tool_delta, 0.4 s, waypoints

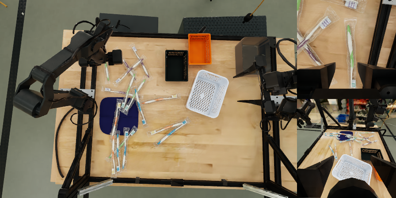R 314 584 94, -84 52 -11, -11 2 99, 80. L -204 794 249, 1 100 3, -100 1 -7, 41. Camera 873, 0 100 10, 100 0 0

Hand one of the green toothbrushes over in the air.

R499501500500500500500 L493508565499504496499
